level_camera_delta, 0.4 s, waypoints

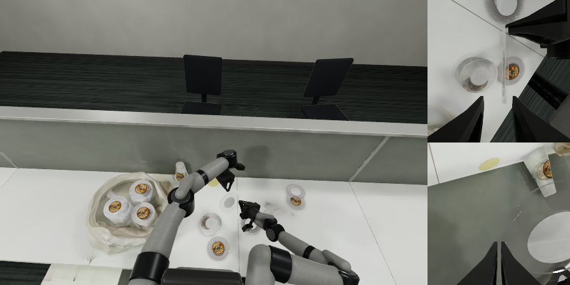R 155 1014 537, -49 38 78, -85 -40 -34, 4. L 77 921 566, 17 93 -34, 43 -38 -82, 28. Camera 1197, 1 72 69, 100 -2 0

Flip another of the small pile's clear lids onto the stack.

R500501499500500500496 L502499498499500498502
